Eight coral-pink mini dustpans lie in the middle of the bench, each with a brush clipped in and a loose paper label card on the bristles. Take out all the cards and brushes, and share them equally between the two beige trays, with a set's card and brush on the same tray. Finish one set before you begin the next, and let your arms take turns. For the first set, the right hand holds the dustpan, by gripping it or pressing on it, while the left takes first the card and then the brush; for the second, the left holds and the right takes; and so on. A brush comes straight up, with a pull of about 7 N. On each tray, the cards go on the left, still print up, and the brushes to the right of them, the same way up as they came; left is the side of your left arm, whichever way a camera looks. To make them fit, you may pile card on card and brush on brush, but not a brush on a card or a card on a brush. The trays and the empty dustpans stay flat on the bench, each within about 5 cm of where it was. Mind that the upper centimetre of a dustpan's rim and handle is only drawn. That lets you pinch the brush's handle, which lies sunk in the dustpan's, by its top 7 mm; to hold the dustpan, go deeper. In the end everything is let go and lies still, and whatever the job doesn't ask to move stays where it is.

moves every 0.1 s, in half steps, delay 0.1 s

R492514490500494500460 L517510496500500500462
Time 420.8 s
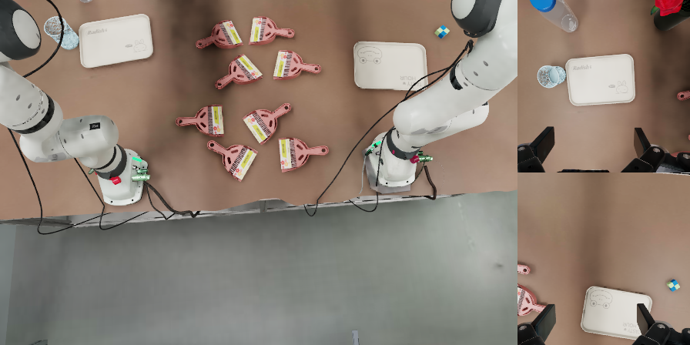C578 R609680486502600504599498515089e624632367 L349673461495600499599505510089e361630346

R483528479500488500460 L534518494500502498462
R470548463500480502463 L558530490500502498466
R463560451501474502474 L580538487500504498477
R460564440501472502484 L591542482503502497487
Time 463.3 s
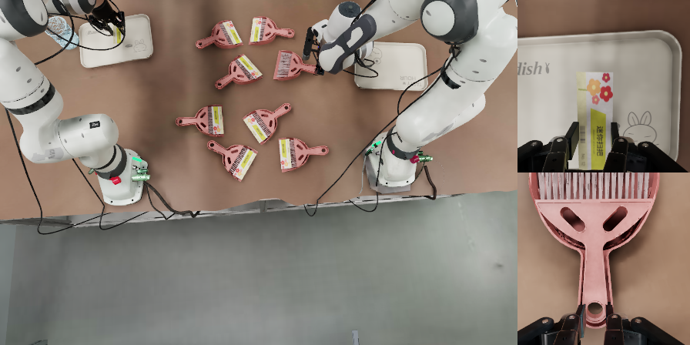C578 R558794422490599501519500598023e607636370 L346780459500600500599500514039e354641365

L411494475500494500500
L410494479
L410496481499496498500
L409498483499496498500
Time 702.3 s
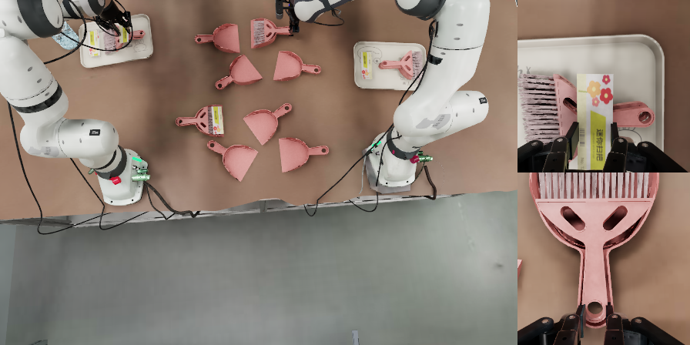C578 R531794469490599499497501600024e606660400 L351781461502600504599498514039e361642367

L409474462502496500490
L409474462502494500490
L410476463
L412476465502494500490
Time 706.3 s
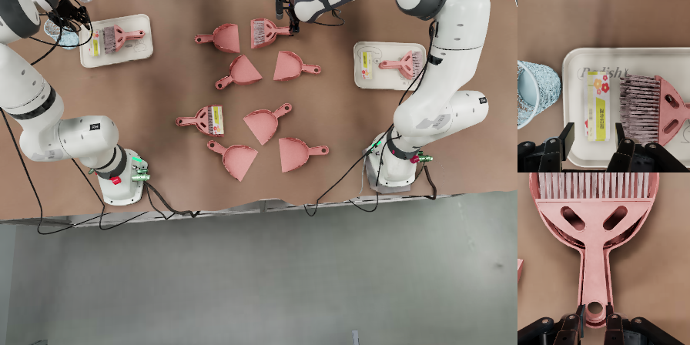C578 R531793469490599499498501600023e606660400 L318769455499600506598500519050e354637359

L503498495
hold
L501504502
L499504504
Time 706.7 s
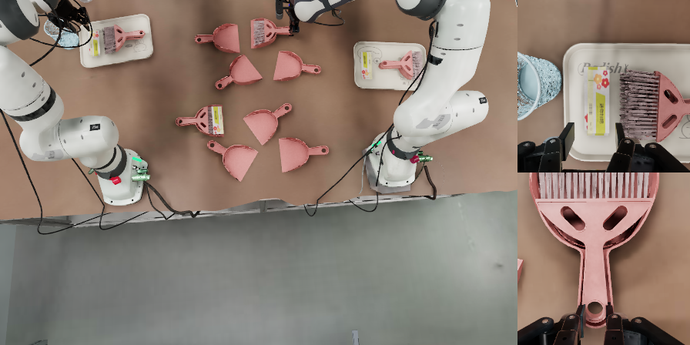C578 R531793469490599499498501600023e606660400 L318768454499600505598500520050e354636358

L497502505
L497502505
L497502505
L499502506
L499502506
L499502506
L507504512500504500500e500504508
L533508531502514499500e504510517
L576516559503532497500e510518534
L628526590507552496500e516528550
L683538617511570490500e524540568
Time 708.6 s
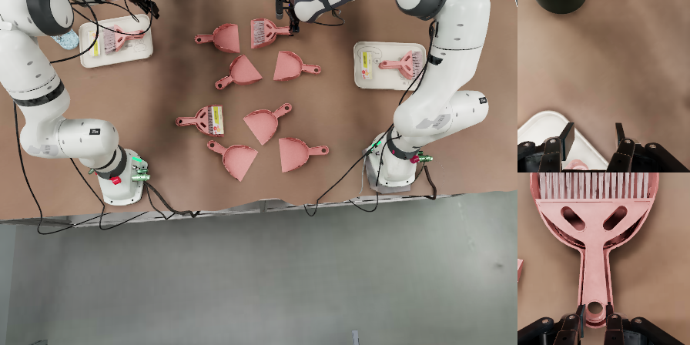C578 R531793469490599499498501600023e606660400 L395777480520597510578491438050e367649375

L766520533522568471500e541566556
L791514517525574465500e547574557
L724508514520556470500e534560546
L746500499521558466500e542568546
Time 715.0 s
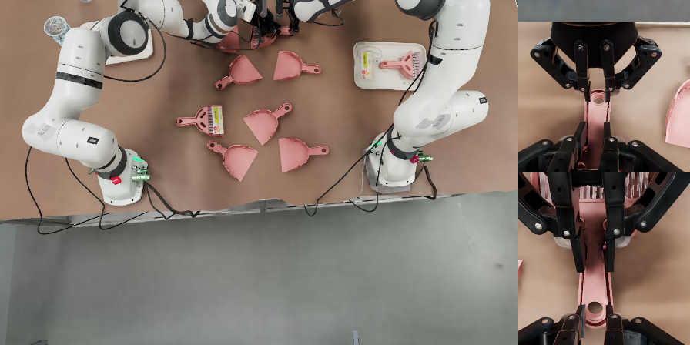C578 R531793469490599499498501600024e606660400 L519789470578563503503500400020e395697393

L498500500500500500483
L498500500500500500483
L498486500500500500483
L498472500
L498458500
L498444500
L486432497
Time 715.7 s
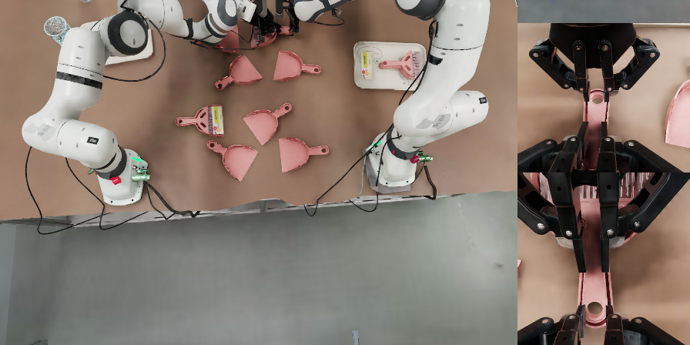C578 R531793470489599500498500600024e606660400 L519788470578563503503501400017e395697393

R501504494 L475424494
R502506492 L447426490
R503504495 L419440485
R503504495 L397456484494498500490
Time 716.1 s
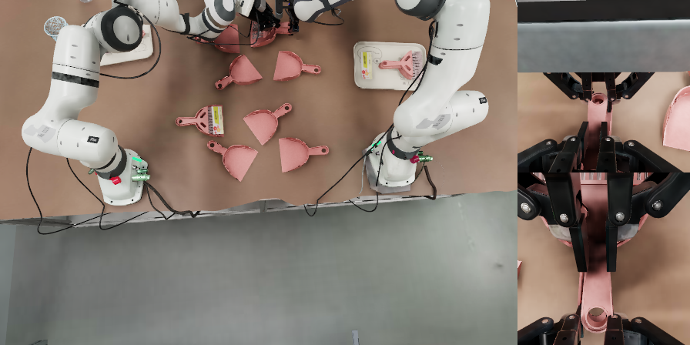C578 R531793470489599500497500600024e606660400 L516781471578563503502502400017e391692394

R505504497 L387468483
R504502499 L384476479495496503490
R501498504 L391480468
R501498504502502500520 L398482464
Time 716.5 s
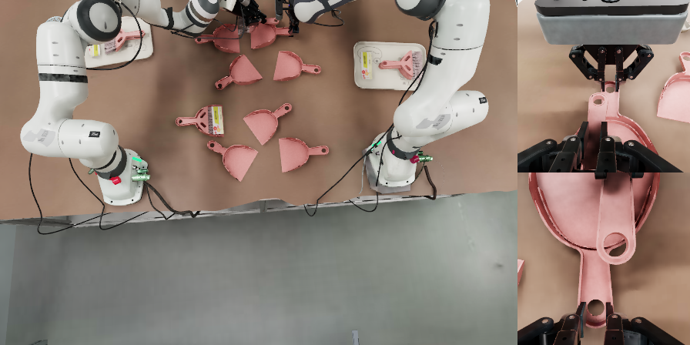C578 R531794469490599499497501600024e606660400 L501778474578563503504501400017e380684395

R501498504502502500520 L400482462500498502490
R501498504502502500520 L400482464500496502490
R501498504502502500511 L399482466
R501478504 L399482468499496504490
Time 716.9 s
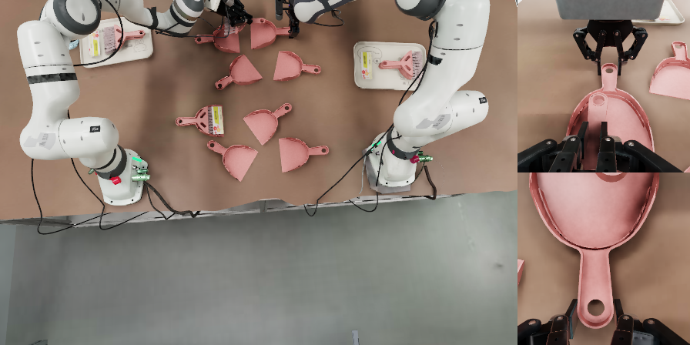C578 R531794469490599499497501600043e606660400 L486777472578563504505500400017e369679395

R501458504 L399482468
R495432495500506500500 L401482468499496504490
R490410481500508500500 L401480468
R479416453498516500500 L401482466497496503490
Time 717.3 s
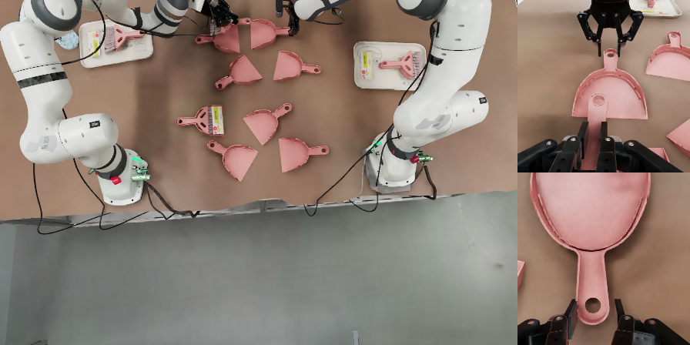C578 R530790470489599500499500600044e606658398 L472777472577564505506500400017e358674393

R470430430496524499500 L401480466
R465456411495530497507 L402480465498496501490
R463476404495532497507 L404480465
R459488403495534497507 L404480463
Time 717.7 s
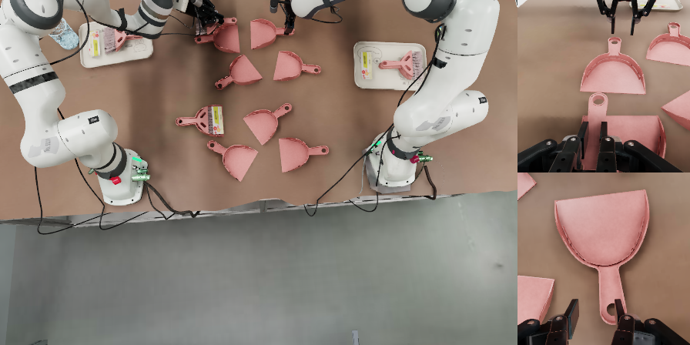C578 R524781460488599499511502599049e605652393 L455776472576564508510501400017e348670389

R458490407496534499500 L404480463496500501490
R456490412498536500500 L406480464496500501490
R455490416500536500500 L408478464498498501490
R455488418502536500500 L408478464
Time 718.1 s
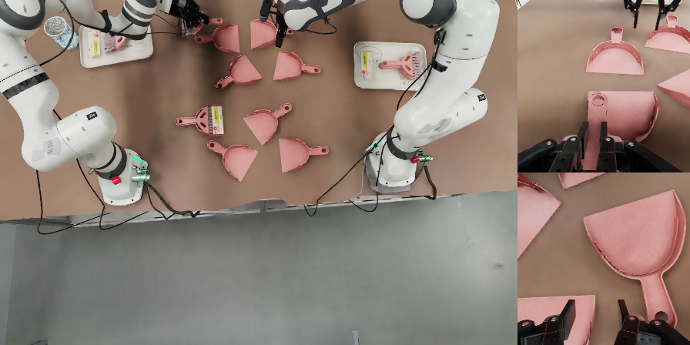C578 R517781448489599497525506597051e602650388 L441776471576565509511501401017e341667385

R457488419502536500500 L410478463496500501490
R456488421502536500500 L409478462496500501490
R458488421501538502500 L410478465
R456488423501538502500 L409478467498500501490
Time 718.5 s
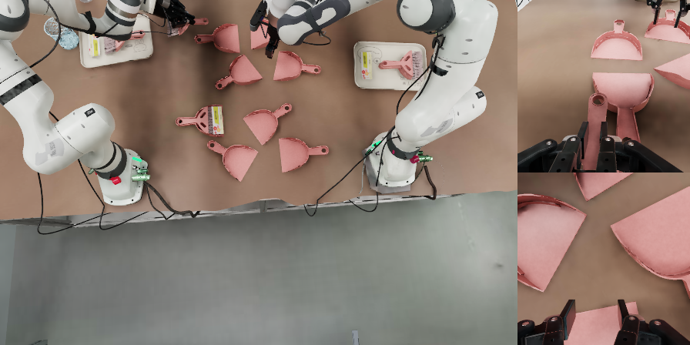C578 R509781435489599497541508591051e598647384 L427775471575565510513501401017e334663380

R456490423500538502500 L411480467498500501490
R456490423500536502500 L411480467498498501490
R456490423500536502500 L411480467
R456490423501536502500 L411480467495500503490
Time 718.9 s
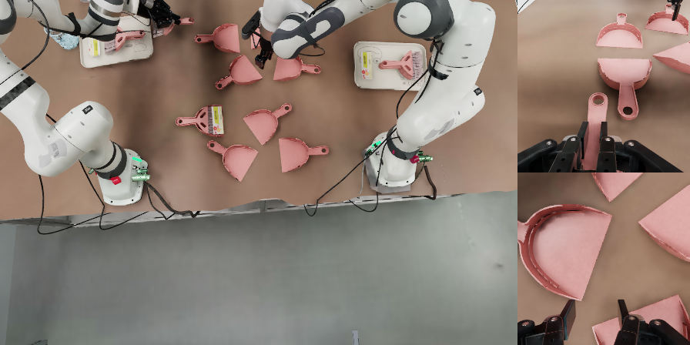C578 R502781422488599497557510582051e594646379 L412774470575565512515501401017e328661375

R454490422502536500500 L411482467
R454490422500536502500 L411484467497500503490
R454488422500536502500 L409486468
R454488422500536502500 L409488467497500503490
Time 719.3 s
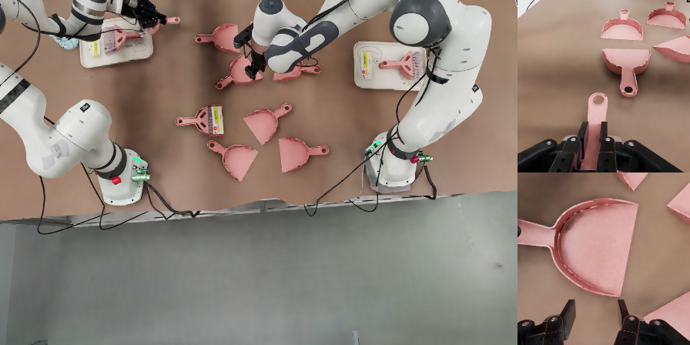C578 R494781410488599497570511571051e590645374 L398773469575565513517501401017e324658370

R453490424500536502500 L407488468
R452490422500536502500 L407490468495500505490
R451490424500536502500 L408488470497502505490
R449490423500536502500 L410486473
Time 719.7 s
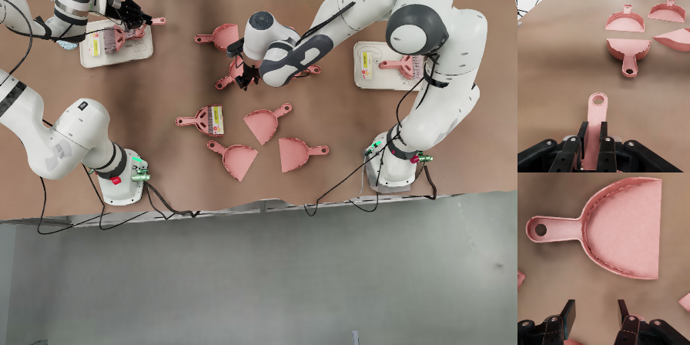C578 R487781397487599497581512558051e586645370 L383772468574566515519501402017e320657366

R447490426499536504500 L411484477497502503490
R443490425499536504500 L410486479
R442492427497538503500 L408486481498500501490
R440494427497538503500 L414500482
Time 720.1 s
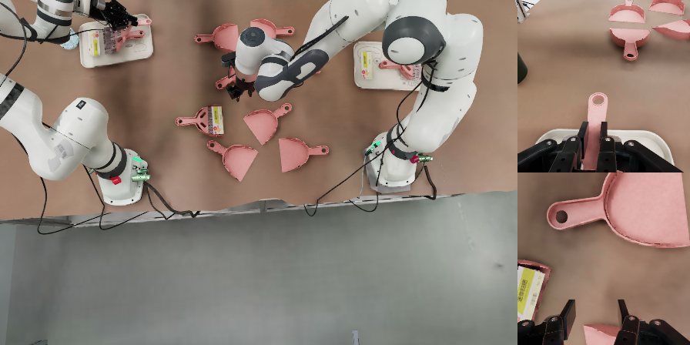C578 R480780384487599498589513543051e582645364 L369772467573567515520501402017e318655362

R438496426497536503500 L420514482
R437500424495536503500 L448538485
R435504423496536501500 L476554488
R435506423496536501500 L500550494
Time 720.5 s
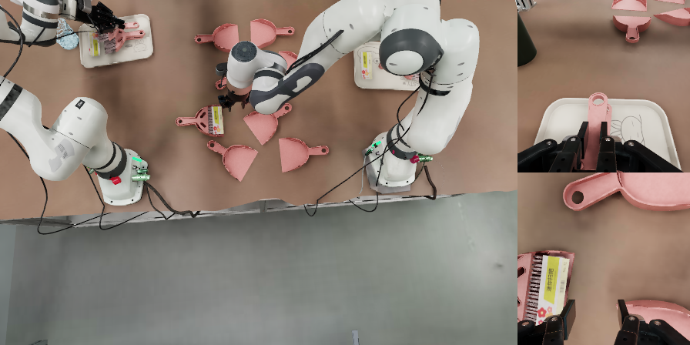C578 R473779372485599499595515526051e578646359 L356775465571568516521501402017e315657360

R434508425496536501500 L511540499
R447508441496528499500 L511524505
R457508458496522499500 L509510506
R472508480499514498500 L506504508500500502531
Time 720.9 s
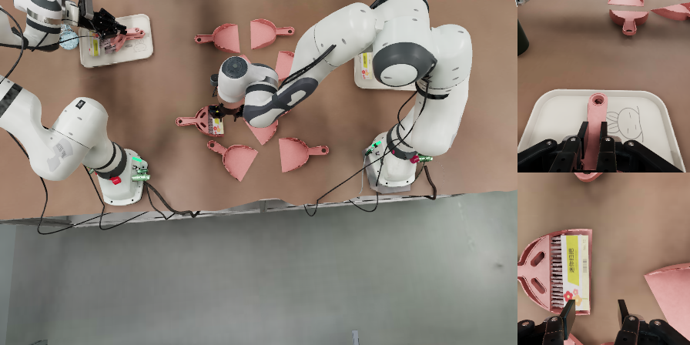C578 R465779361484599499598516511051e574648355 L356781463573567515520499402017e313660362

R483508496499508498500 L505502505500500502531
R489506501501506496500 L505490505500500502530
R491506502 L503478503500500502520
R492504500 L504450501500500502510
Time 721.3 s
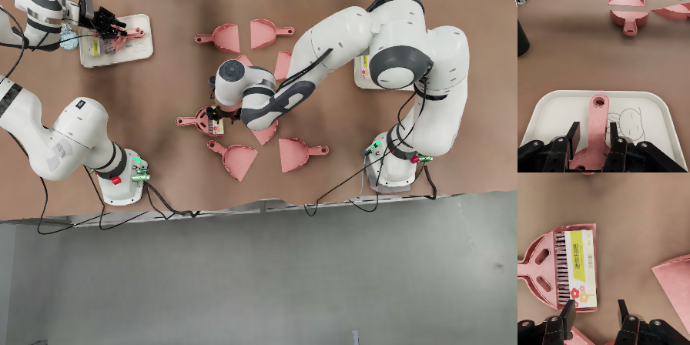C578 R464779360483599499598517507051e573649354 L356781464573567515520500402043e313660362

R493504496 L504428499
R493504496 L506414493
R496504499 L505428487
R498504501 L506434483
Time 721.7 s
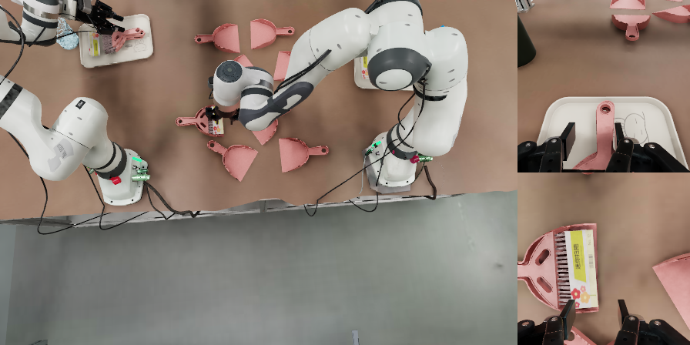C578 R463779359484599499599516506051e572650353 L356774466572568515519502402048e315658361

L509442482495498497500
L511446480493498496500
L511450480493498496500
L511454480495496497500
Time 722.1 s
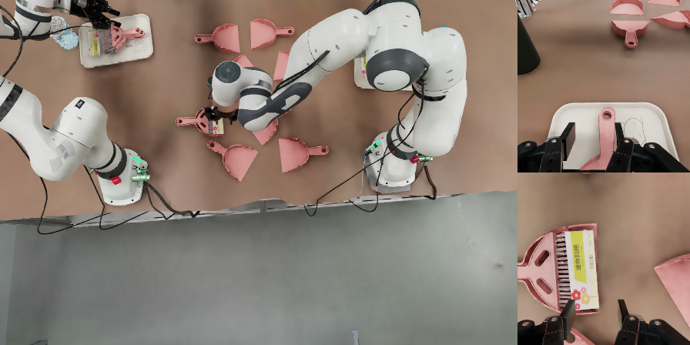C578 R462780360485599499599515506051e571650353 L355768467572568515518502402048e317654359

L511458482495496497500
L511462480495496497500
L512464478493498496500
L512464476493498496500
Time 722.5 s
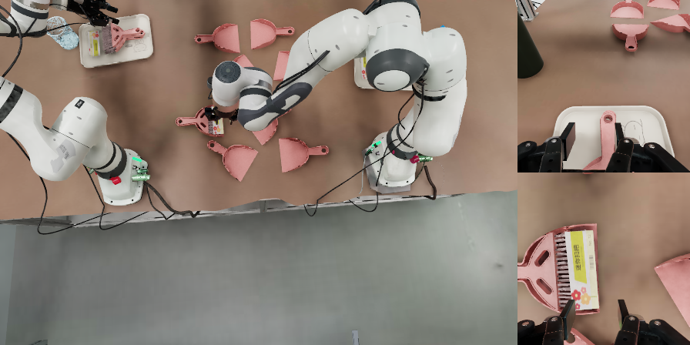C578 R462780360485599499599515505051e571650353 L355764467571568515518503402048e318652358

L512468478493498494500
L511472480495496495500
L511476480495496495500
L513480481495496497500
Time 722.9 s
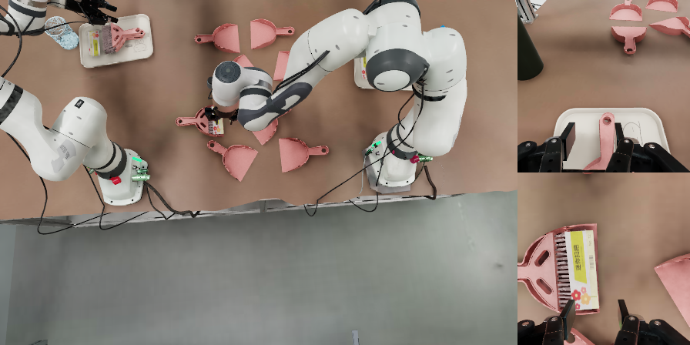C578 R462780360485599499599515505051e571650353 L355762467572568515518502402048e319651357

L513482481495498497500
L514482479495498497500
L511486482
L506490485
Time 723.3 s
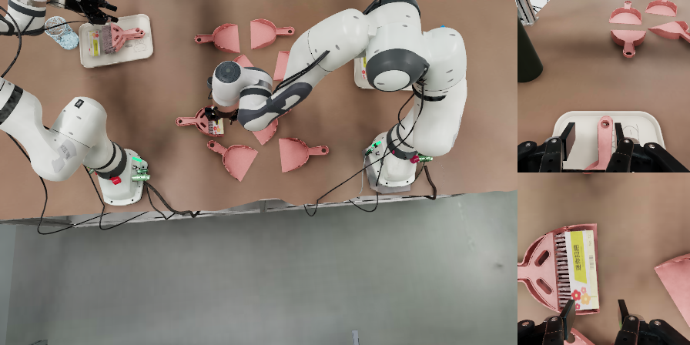C578 R462780360485599499599515506051e571650353 L356761466573567515519501402048e319650356

L502494490
L501498496
hold
hold
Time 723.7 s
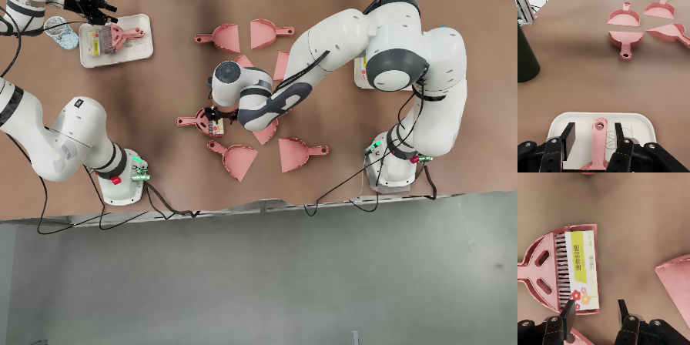C578 R462780360485599499599515506051e571650353 L357760464572568514520500402048e321648355

L499502504
L499502504
L499502504
L499502504
L499502504
L499502504
L499502504
L503504503e495504503
L512508495496502499500e495506503
L525516482490504499500e495506505
L544526464483506502500e495506505
L561536447478510505500e495508505
L576544431471512507500e495508505
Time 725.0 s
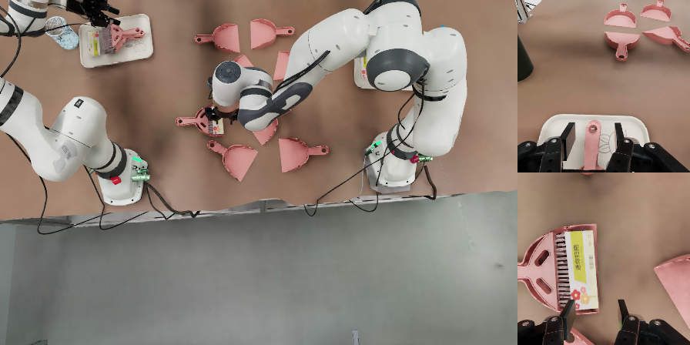C578 R463780360485599499599515506051e572650353 L360761461573567510519495402048e321649355

L583548416468514511500e493508504
L589550401465516514500e491510504
L592550389465518516500e489510503
L593548379464518520500e489510503
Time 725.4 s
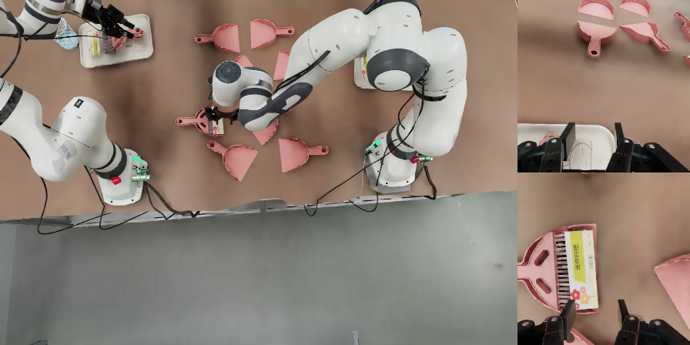C578 R463780360485599499599515506051e572650353 L373768449570571493512479403048e320649356

L590546372465520522500e487512503
L590542366466520526500e487512501
L585538363470522529500e485512500
L579534359475522535500e485512500
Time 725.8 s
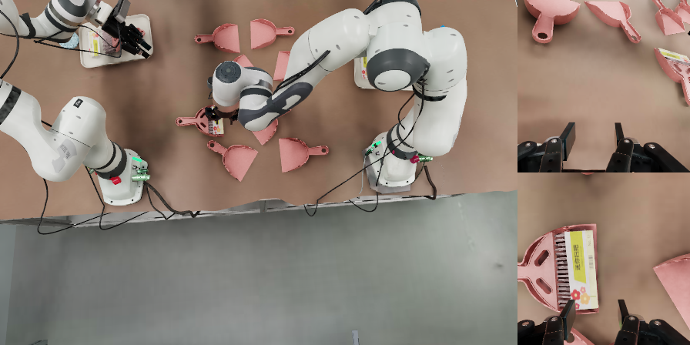C578 R463780360485599499599515506051e572650353 L388774429560575472506461408048e320650357

L573528360480522536500e484512498
L564524362486520538500e483512496
L557520368492520539500e483510496
L549516374500518539500e483512496
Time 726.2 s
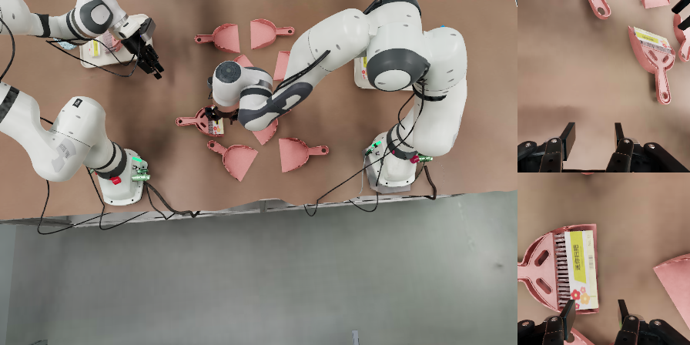C578 R463780360485599499599515506051e572650353 L400779405539581456504451413048e318652357

L544512383507518537500e481512493
L540508393514516535500e481512493
L535506404521514532500e479512493
L532504413526512529500e480512491
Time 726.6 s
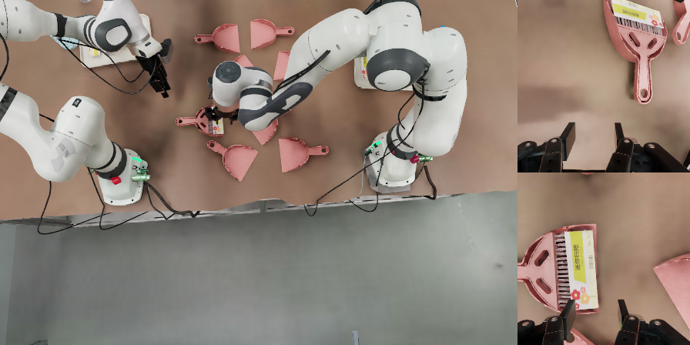C578 R463780360485599499599515506051e572650353 L406781387517588456506455411048e317652357

L530500423529510524500e480512491
L530498431532508519500e480512491
L529494441535506515500e478512488
L527492449537506509500e478512488
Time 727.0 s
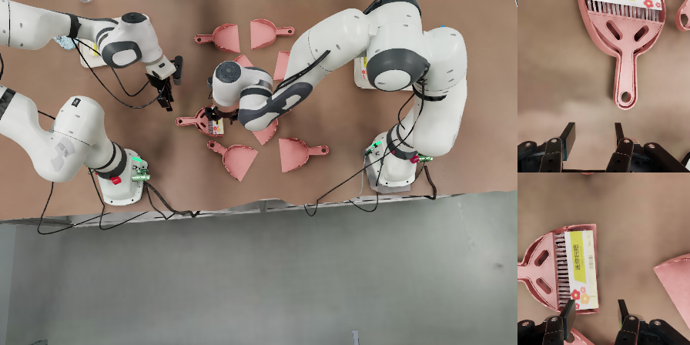C578 R463780360485599499599515506051e572650353 L409782377504594467508467406048e316653357

L530490456536504505500e480512491
L528490462535504501500e480512491
L529488468533504498500e482512491
L528488472530504495500e481512493
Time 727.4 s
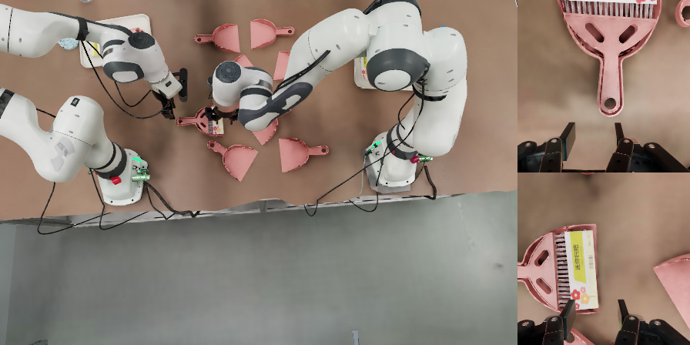C578 R463780360485599499599515506051e572650353 L412782370497599483508483402048e315653355

L529486476526504494500e483512494
L525486482522502493500e485510494
L524488488518502492500e487510495
L520488495514502493500e486510497
